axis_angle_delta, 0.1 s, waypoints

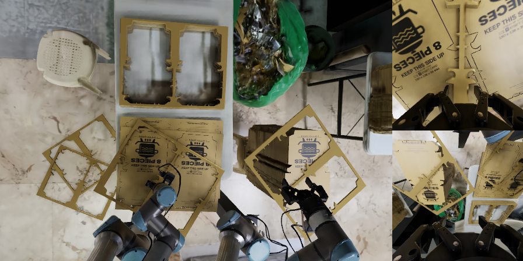R 374 -318 1181, 50 1 -87, -1 100 1, 88. L 255 176 782, -16 10 -98, -52 -85 0, 70. Camera 604 196 2089, -5 -16 -99, 0 -99 16

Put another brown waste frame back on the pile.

left position: 0.0 0.0 -0.1; rotation: 0.78 0.39 0.49 0.1; gripper: 3.0
